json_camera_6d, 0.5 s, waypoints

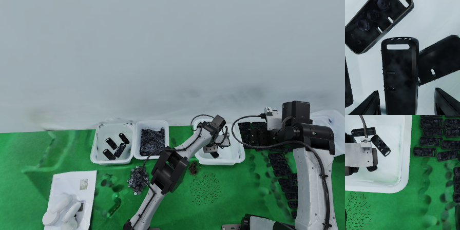R 340 91 664, -2 16 99, 100 -2 3, 98. L 197 165 930, 21 41 89, 9 90 -43, 49. Camera 884, -1 -63 -78
{"right": {"position": [0.340, 0.091, 0.664], "rotation": [-0.027, -0.987, 0.161, 0.999, -0.023, 0.025], "gripper": 0.098}, "left": {"position": [0.197, 0.165, 0.930], "rotation": [0.974, -0.168, -0.154, 0.086, 0.897, -0.434], "gripper": 0.049}}

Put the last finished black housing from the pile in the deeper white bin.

{"right": {"position": [0.340, 0.091, 0.664], "rotation": [-0.025, -0.987, 0.161, 0.999, -0.021, 0.025], "gripper": 0.098}, "left": {"position": [0.155, 0.122, 0.803], "rotation": [0.949, -0.203, -0.243, 0.109, 0.930, -0.350], "gripper": 0.050}}
